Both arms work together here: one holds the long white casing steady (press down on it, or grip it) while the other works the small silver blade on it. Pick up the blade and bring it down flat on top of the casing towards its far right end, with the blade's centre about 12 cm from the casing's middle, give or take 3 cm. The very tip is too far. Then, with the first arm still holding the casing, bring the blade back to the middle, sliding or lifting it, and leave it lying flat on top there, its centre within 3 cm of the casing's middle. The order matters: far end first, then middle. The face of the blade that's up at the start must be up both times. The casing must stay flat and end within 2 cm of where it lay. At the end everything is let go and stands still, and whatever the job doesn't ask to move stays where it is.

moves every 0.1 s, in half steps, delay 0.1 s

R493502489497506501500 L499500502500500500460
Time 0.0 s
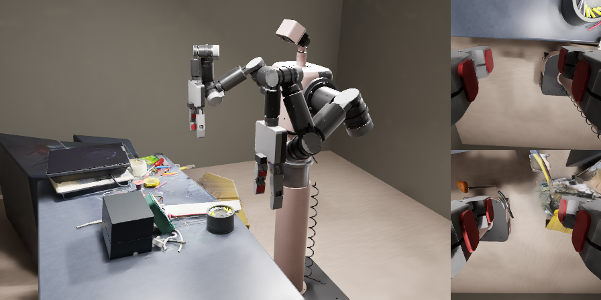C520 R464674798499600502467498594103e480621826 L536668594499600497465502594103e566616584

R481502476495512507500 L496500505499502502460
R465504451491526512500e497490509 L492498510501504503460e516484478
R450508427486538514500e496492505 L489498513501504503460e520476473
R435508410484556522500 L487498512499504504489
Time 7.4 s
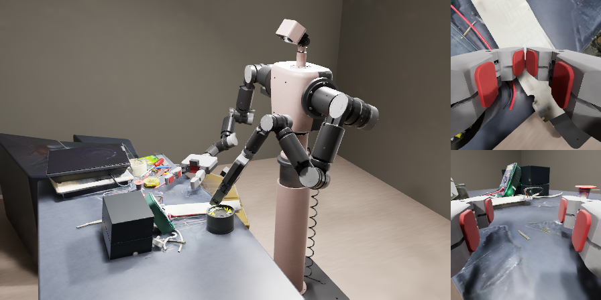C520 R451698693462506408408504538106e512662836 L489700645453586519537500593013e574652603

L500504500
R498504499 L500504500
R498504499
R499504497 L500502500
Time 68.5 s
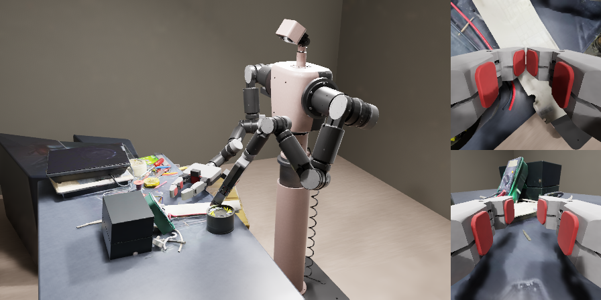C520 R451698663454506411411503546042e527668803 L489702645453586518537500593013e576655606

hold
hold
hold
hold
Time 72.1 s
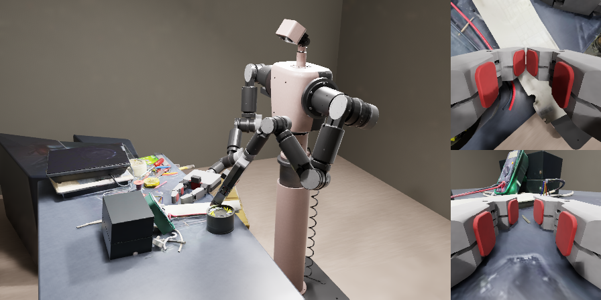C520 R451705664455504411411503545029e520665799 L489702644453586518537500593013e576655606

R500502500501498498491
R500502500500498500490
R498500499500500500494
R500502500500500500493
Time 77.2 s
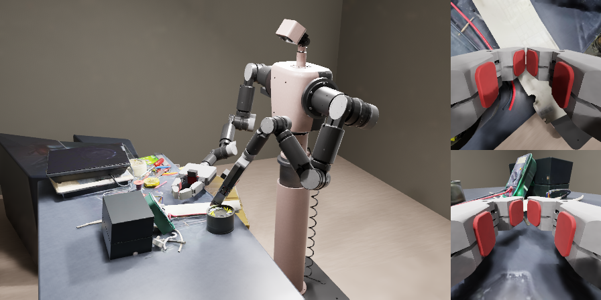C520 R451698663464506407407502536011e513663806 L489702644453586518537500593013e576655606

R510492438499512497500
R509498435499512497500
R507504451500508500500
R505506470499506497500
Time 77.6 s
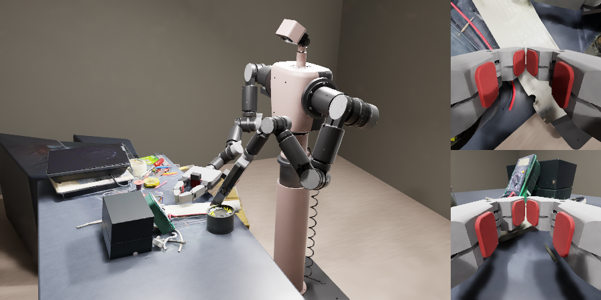C520 R454697649456506410410502544011e521662791 L489702644453586518537500593013e576655606

R502512484
R503514492
R501510496
R501508498
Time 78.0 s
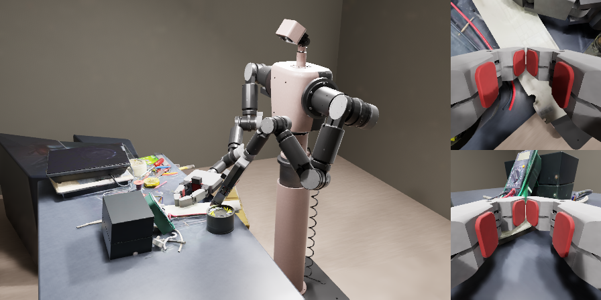C520 R453700648454507411411503546011e521658785 L489702644453586518537500593013e576655606

hold
hold
hold
hold
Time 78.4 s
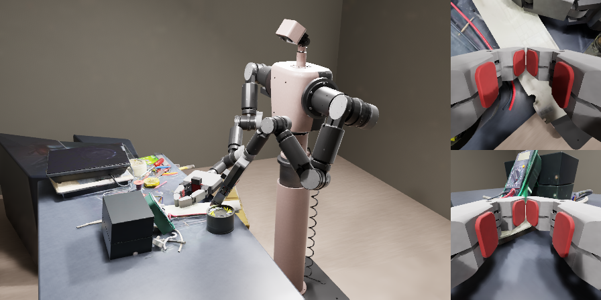C520 R453700647454506411411503546011e520657784 L489702644453586518537500593013e576655606

R500492500500500500506
R500484500500500500506
R497482508500500500517
R497480514498500499516
R494486534498498499515
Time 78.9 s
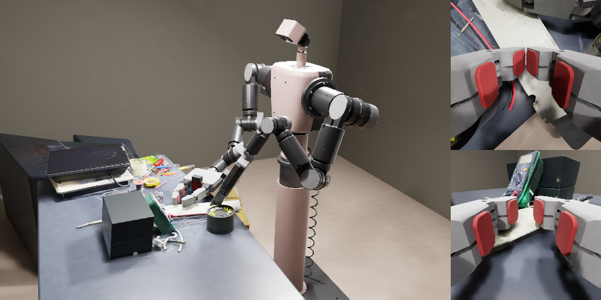C520 R454698648455507411411503545031e522661788 L489702644453586518537500593013e576655606

R492492550499494502510
R491502561499494502500
R494508564499494502500
R494510551499494502500
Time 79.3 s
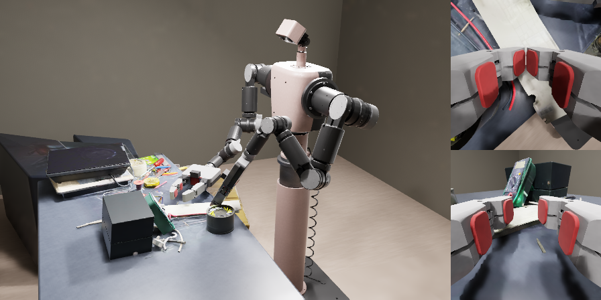C520 R452697658458506409409503542042e521665800 L489702644453586518537500593013e576655606

R497516537
R497512520
R499510508
R501504503
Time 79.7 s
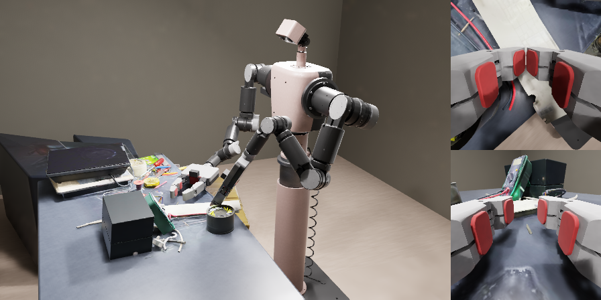C520 R452699665460505409408503540042e517665807 L489702644453586518537500593013e576655606

hold
hold
hold
hold
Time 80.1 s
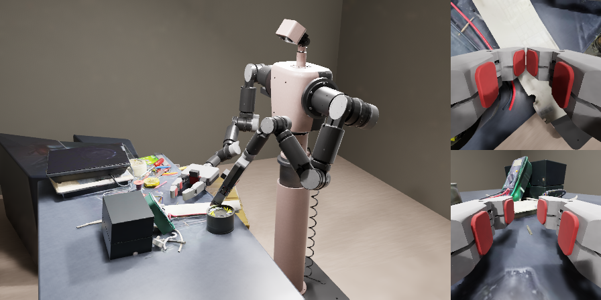C520 R452699665460505408408503540041e517665807 L489702644453586518537500593013e576655606

hold
hold
hold
hold
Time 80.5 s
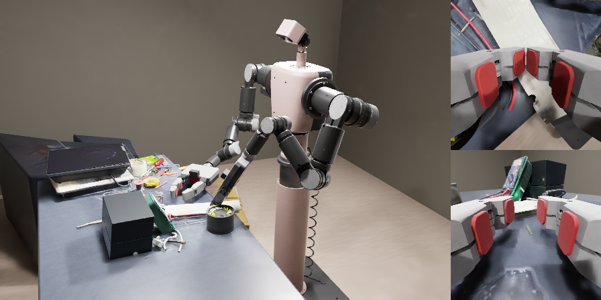C520 R452699665460505408408503540041e517665807 L489702644453586518537500593013e576655606

hold
hold
hold
hold
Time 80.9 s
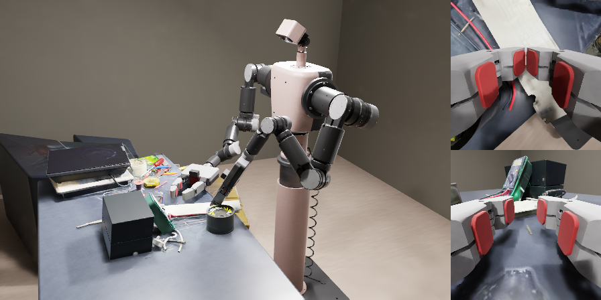C520 R452699665460505408408503540042e517665807 L489702644453586518537500593013e576655606

hold
hold
hold
hold
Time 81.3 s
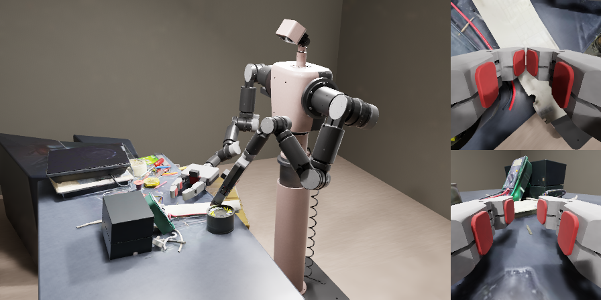C520 R452699665460505408408503540044e517665807 L489702644453586518537500593013e576655606

hold
hold
hold
hold
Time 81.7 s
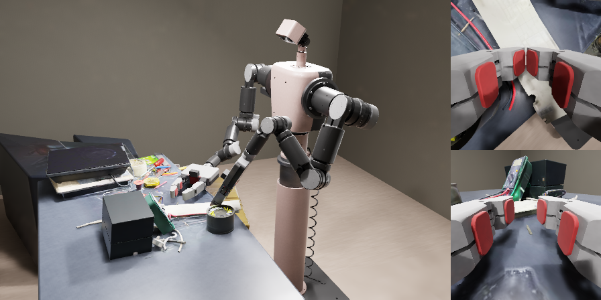C520 R452699665460505408408503540044e517665807 L489702644453586518537500593013e576655606

hold
hold
hold
hold
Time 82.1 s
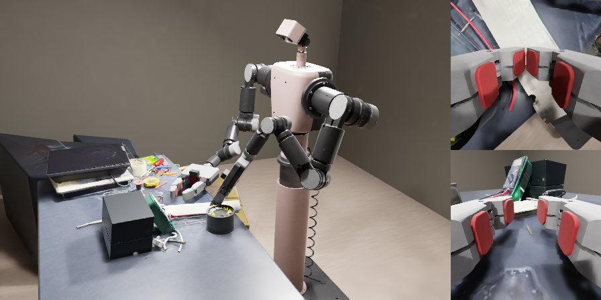C520 R452699665460505408408503540044e517665807 L489702644453586518537500593013e576655606

hold
hold
hold
hold
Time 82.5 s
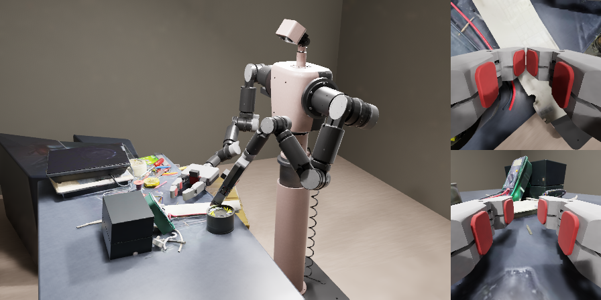C520 R452699665460505408408503540044e517665807 L489702644453586518537500593013e576655606

hold
hold
hold
hold
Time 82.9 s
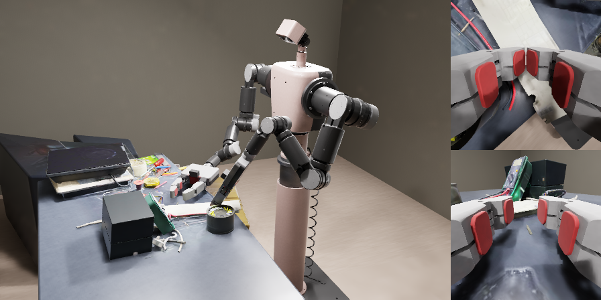C520 R452699665460505408408503540044e517665807 L489702644453586518537500593013e576655606

hold
hold
hold
hold
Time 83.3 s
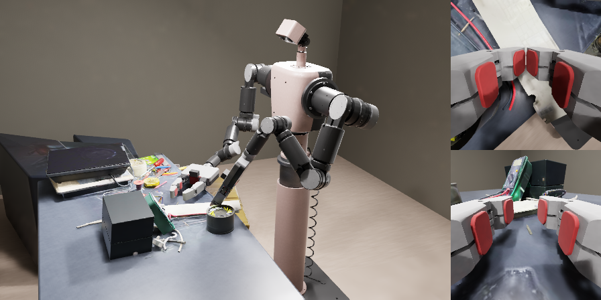C520 R452699665460505408408503540044e517665807 L489702644453586518537500593013e576655606

hold
hold
hold
hold
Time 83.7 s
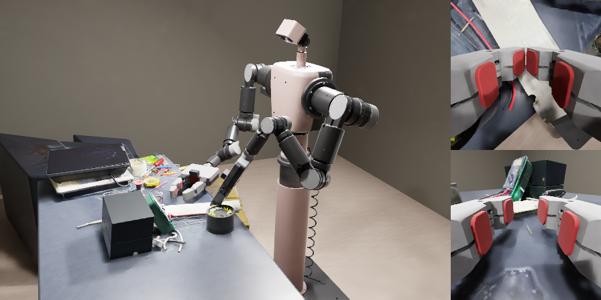C520 R452699665460505408408503540044e517665807 L489702644453586518537500593013e576655606

hold
hold
hold
hold
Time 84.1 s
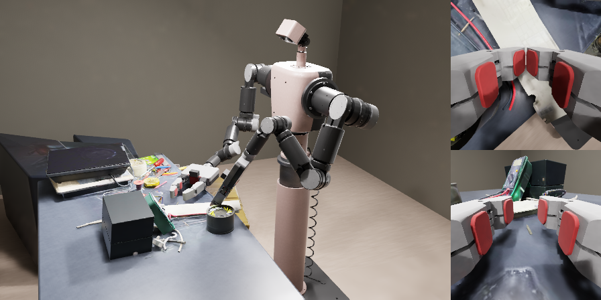C520 R452699665460505408408503540044e516665807 L489702644453586518537500593013e576655606

hold
R496506501498496499489
R490512503497494501488
R490520503
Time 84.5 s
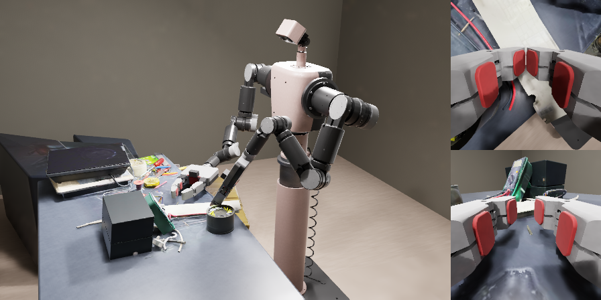C520 R451700665461504408408504539031e514664806 L489702644453586518537500593013e576655606

R496520501
R498516499
R500516500
R501512498
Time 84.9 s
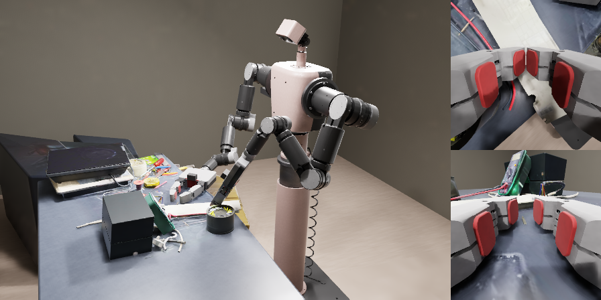C520 R450704666462504408408503538027e511661803 L489702644453586518537500593013e576655606

R501510498
R500508500
R500508500
R500504500
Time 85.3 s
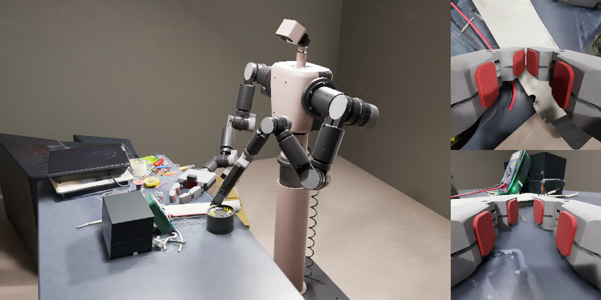C520 R449705666462503407407502538029e511660799 L489702644453586518537500593013e576655606

hold
R500500500500500500500
hold
hold
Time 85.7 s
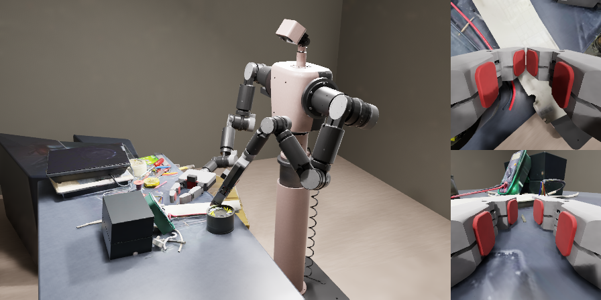C520 R449705666462503407407502538030e511660799 L489702644453586518537500593013e576655606

hold
hold
hold
hold
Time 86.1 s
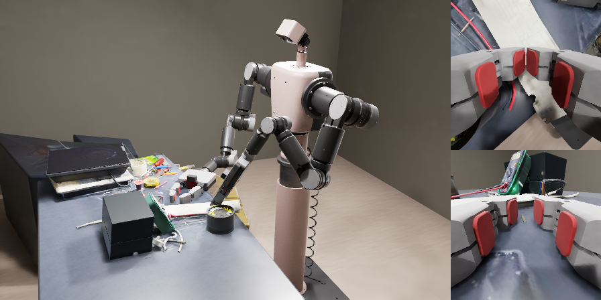C520 R449705666462503407408502538028e511660799 L489702644453586518537500593013e576655606

hold
R500500500500500500505
hold
hold
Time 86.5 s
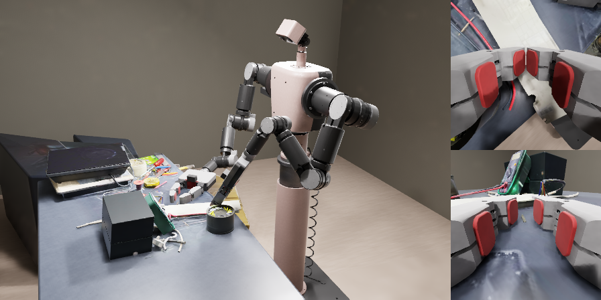C520 R449705666462503407408502538026e511660799 L489702644453586518537500593013e576655606

hold
hold
hold
hold
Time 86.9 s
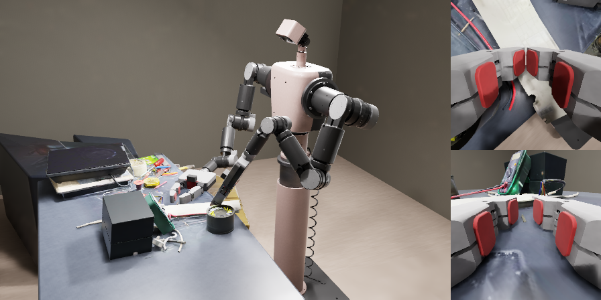C520 R449705666462503407408502538027e511660799 L489702644453586518537500593013e576655606

hold
hold
hold
hold
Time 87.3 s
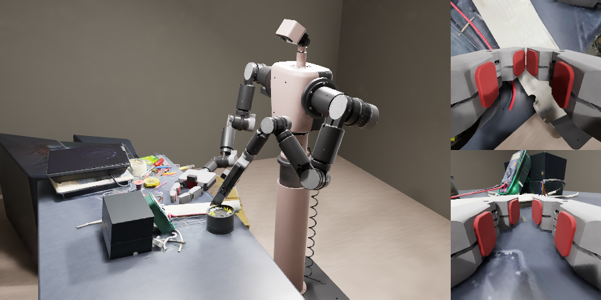C520 R449705666462503407408503538026e511660799 L489702644453586518537500593013e576655606

hold
hold
hold
R500500500500500500506
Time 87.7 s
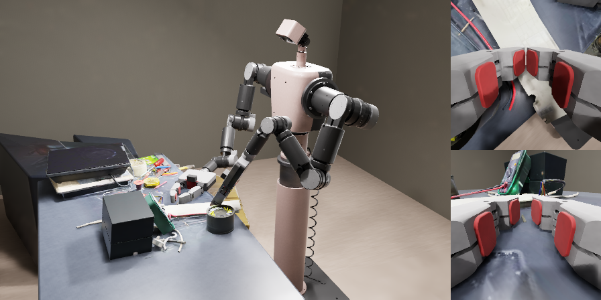C520 R449705666462503407408503538027e511660799 L489702644453586518537500593013e576655606

hold
hold
hold
hold
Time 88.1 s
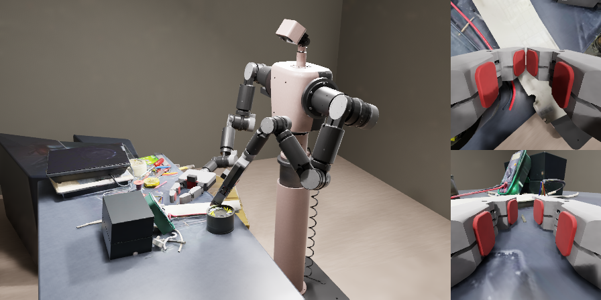C520 R449705666462503407408503538031e511660799 L489702644453586518537500593013e576655606

hold
hold
hold
hold
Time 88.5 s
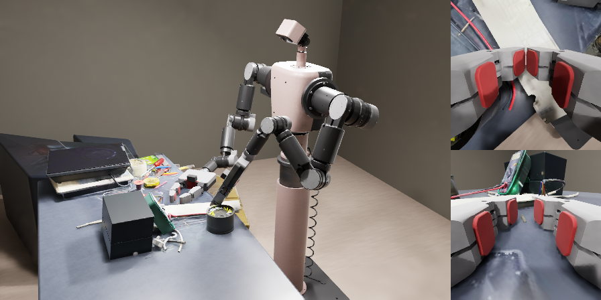C520 R449705666462503407408503538031e511660799 L489702644453586518537500593013e576655606

hold
hold
hold
hold
